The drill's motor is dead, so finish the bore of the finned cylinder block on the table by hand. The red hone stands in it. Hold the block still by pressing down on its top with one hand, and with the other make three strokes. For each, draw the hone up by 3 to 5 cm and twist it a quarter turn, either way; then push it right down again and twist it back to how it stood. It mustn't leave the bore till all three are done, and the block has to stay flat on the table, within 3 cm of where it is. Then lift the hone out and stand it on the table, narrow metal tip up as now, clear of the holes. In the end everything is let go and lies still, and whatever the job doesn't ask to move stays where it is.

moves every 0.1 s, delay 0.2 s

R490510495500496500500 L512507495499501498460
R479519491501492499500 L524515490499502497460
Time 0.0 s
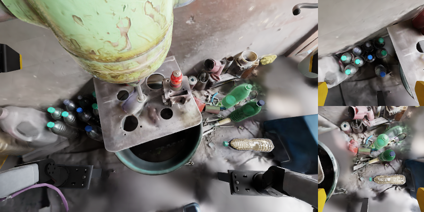C567 R603568301501588548600499500093 L402568308497588547600506495093

R462531487502486498500 L542524485499503494477
R451531487506482497500 L552524484501502492500
R445530494509480498500 L557524489503500491500
R444528502511481498500 L557525496503499490500
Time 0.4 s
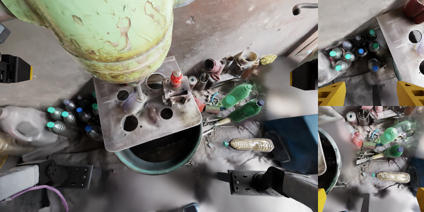C567 R592580296494590544599500515093 L415578302505592539599500486051

R443526512511482499500 L557527505503497489500
R441524519511482500500 L558527512503496488500
R440519527512482501500 L559526520503496487500
R438516533511481502500 L561526527503497486500
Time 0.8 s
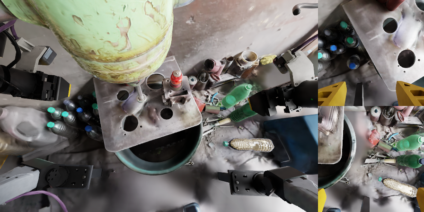C567 R572593293483588544591497542093 L435590298516593534597491479051

R437514540510479502500 L562527534501498485500
R435512543510478502500 L565527536501500484500
R434508545510474501500 L567524540501501482500
R431500547510471501500 L569523541501503481500
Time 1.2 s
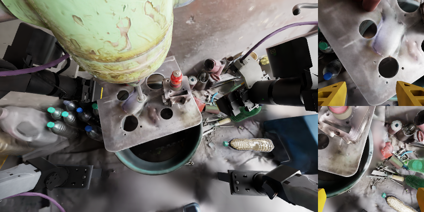C567 R553602301474587542580495560093 L452602305524592531596482479051

R430490550509467500500 L569521544500504481500
R431485550508464500500 L569518547500505480500
R440485542503463497500 L571511552501506478500
R450490531498462493500 L572506554502507476500
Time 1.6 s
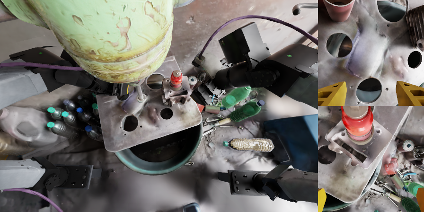C567 R533606316466587536560490580093 L469616315536590524593469478051

R465494514492465490500 L567502548502508477500
R478499500488467489500 L561501541501508479500
R490503487485471488500 L549496531501507482500
R497505481484475489500 L540494523501506484500
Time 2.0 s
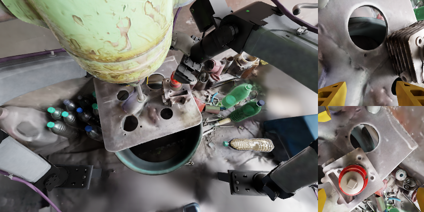C567 R520602330463589526532486594093 L486624330551584519585454474051

R502506477484480490500 L528490514502504488500
R505507476485484492500 L519489509502503491500
R505506477487489495500 L514489507502502494500
R504505480490493497500 L513490507502502495500
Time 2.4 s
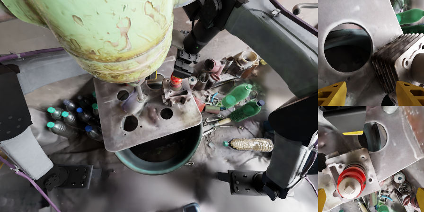C567 R518602330468594512512491599093 L493625334559579517579446472051

R502504484492495499500 L512491507502501495500
R500503488494496500500 L511493505501501495500
R499502490494497501500 L509495503501501496500
R498502493495498501500 L506497502
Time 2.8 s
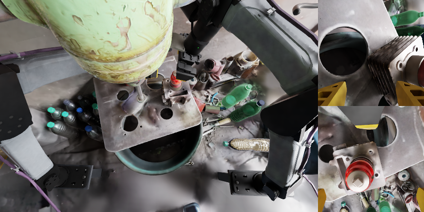C567 R520602327471595507508495600093 L495624336561577517578444471051

R498502496497499500500 L504497502
R499502497 L502498501
hold
hold
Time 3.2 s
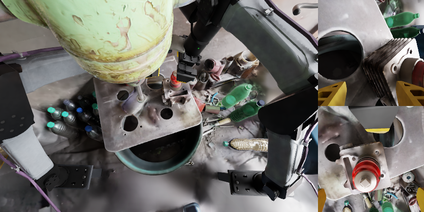C567 R520603325470595502506499600093 L496623336564575517576443470051

hold
hold
R499507499500500500487 L510506497
R498515497500500500487 L521511493
R497525496500500500479 L524517493
